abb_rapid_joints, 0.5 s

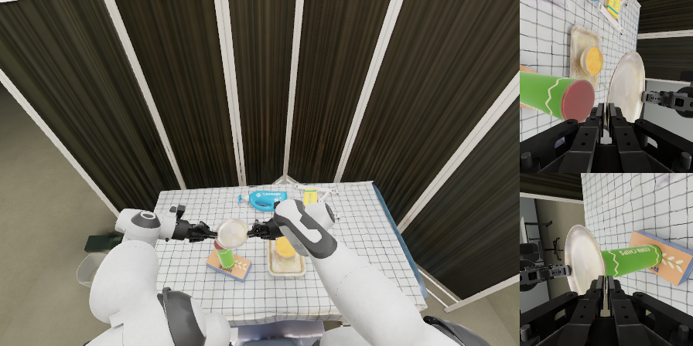R joints 4 -28 25 -152 82 129 -64, 363 78 317, 11 79 -60, -8 -60 -80, 4. L joints 27 -22 3 -149 -51 94 -4, 362 232 311, 11 -84 -53, 8 -52 85, 6. Camera -84 26 1127, 69 2 -72, 0 -100 -2
T_ROB_R: MoveAbsJ [3.8,-27.7,24.5,-151.8,81.6,129.2,-64.5], vmax, fine, tool0;
T_ROB_R: g_MoveTo 4.3;
T_ROB_L: MoveAbsJ [27.1,-21.9,2.8,-148.8,-51.1,94.0,-3.8], vmax, fine, tool0;
T_ROB_L: g_MoveTo 5.6;

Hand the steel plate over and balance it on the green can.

T_ROB_R: MoveAbsJ [3.8,-27.6,24.2,-151.7,81.2,128.8,-64.8], vmax, fine, tool0;
T_ROB_R: g_MoveTo 30.1;
T_ROB_L: MoveAbsJ [27.1,-21.8,3.0,-148.5,-51.1,93.5,-4.1], vmax, fine, tool0;
T_ROB_L: g_MoveTo 0.3;
